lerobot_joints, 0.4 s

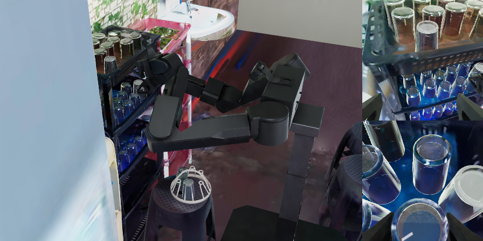R joints -49 11 15 -62 -18 -5 55, 702 -222 71, 79 4 -61, 5 -100 -1, 50. L joints 84 -26 -64 108 53 55 -68, 550 67 365, 89 -27 -38, -29 -96 1, 71. Camera -167 1402 1137, 31 -76 -56, -93 -38 0
{"right_j1.pos": -49.0, "right_j2.pos": 10.7, "right_j3.pos": 14.7, "right_j4.pos": -61.5, "right_j5.pos": -17.7, "right_j6.pos": -4.9, "right_j7.pos": 55.4, "right_grip.pos": 50, "left_j1.pos": 84.4, "left_j2.pos": -26.1, "left_j3.pos": -63.7, "left_j4.pos": 107.9, "left_j5.pos": 52.8, "left_j6.pos": 55.4, "left_j7.pos": -67.6, "left_grip.pos": 71}

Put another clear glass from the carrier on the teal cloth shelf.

{"right_j1.pos": -48.8, "right_j2.pos": 10.7, "right_j3.pos": 14.6, "right_j4.pos": -61.7, "right_j5.pos": -18.1, "right_j6.pos": -5.0, "right_j7.pos": 55.6, "right_grip.pos": 64, "left_j1.pos": 84.4, "left_j2.pos": -26.1, "left_j3.pos": -63.7, "left_j4.pos": 107.9, "left_j5.pos": 52.8, "left_j6.pos": 55.4, "left_j7.pos": -67.6, "left_grip.pos": 72}
